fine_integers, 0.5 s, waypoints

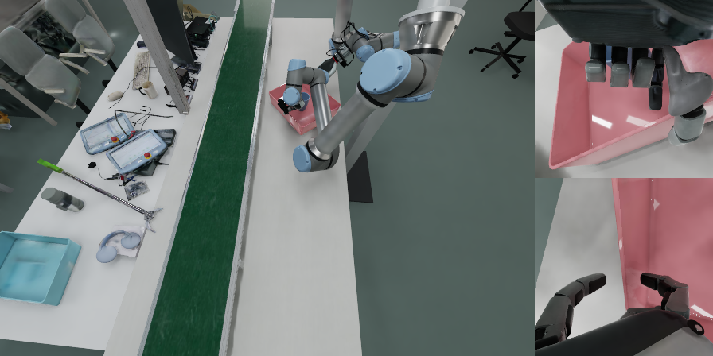R 168 -172 90, -10 -43 -90, 77 54 -35, 41, tips 18 108 194, 20 165 190, 5 133 125, -17 130 124, -39 129 119. L 375 62 92, 58 -10 -81, -56 -77 -30, 42, tips -28 101 198, -27 159 195, -13 128 130, 9 128 128, 30 129 121. Camera 438 1043 1105, 3 -45 -89, -100 -6 0
16816,-17233,8965,13048,26646,-6747,4147,1839,10835,19369,1953,16514,19028,473,13289,12466,-1728,12979,12402,-3873,12886,11864,37457,6223,9209,-27008,10187,-9164,4199,-2757,10126,19831,-2734,15877,19460,-1270,12752,13018,945,12783,12813,3048,12911,12089

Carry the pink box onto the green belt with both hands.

16863,-17354,6122,13061,26634,-6766,3766,1839,10833,19369,1953,16447,19008,473,13289,12465,-1728,12979,12401,-3873,12886,11864,37246,6281,6285,-26951,10198,-9111,3759,-2754,10197,19814,-2728,15821,19443,-1272,12755,13011,945,12783,12813,3048,12911,12089
